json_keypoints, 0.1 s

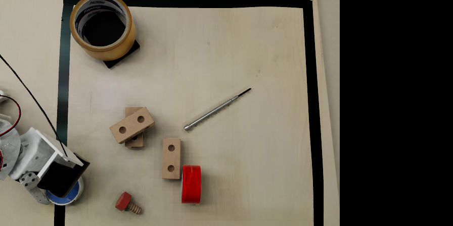R 126 -96 22, 46 -32 -83, 57 82 0, 51. Camera 286 -73 549, -1 14 -99, 100 1 -1
{"arm": {"points": [70.8, -57.2, 121.1, 105.8, -124.6, 21.6, 146.5, -66.5, 21.9]}}

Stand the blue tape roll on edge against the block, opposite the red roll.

{"arm": {"points": [73.0, -58.5, 139.0, 120.6, -109.6, 40.2, 137.7, -85.3, 40.3]}}
